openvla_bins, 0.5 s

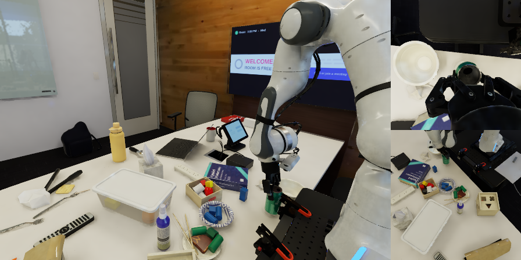R 350 290 849, 18 98 14, -66 22 -72, 68. Camera 642, 3 -94 -34

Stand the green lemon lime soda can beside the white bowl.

128 129 129 128 128 128 197
